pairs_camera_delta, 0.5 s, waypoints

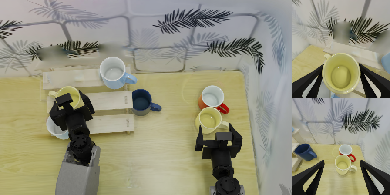R 217 96 1100, -3 -78 62, 100 -5 -2, 89. L -250 4 1130, -35 -68 65, 92 -38 10, 81. Camera 1292, 0 -26 -96

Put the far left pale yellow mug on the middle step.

R: grip=-1 | L: position x=+1 y=+0 z=+1 rotation rx=+0.1 ry=-0.1 rz=+0.2 grip=+9
